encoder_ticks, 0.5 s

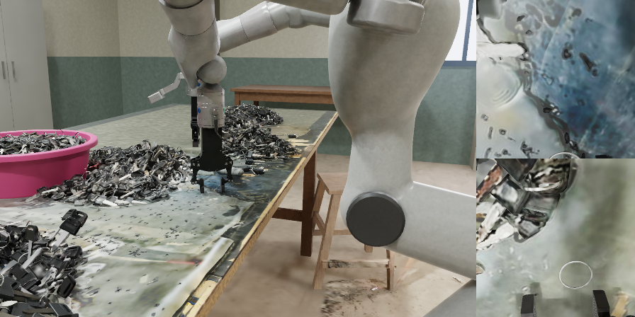R joints 97 30 -132 -48 93 64 28, 545 -336 41, 1 1 -100, 35 -94 0, 39. L joints -100 12 122 -94 -130 55 26, 346 14 13, 0 0 -100, -86 -51 0, 38. Camera -18 879 294, 32 -92 -23, -94 -33 1
3157,2394,543,1507,3106,2774,2368,39,915,2180,3441,974,574,2668,2343,38

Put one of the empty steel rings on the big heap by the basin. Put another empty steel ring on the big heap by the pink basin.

3113,2358,524,1584,3080,2749,2422,38,906,2169,3462,978,575,2653,2327,38
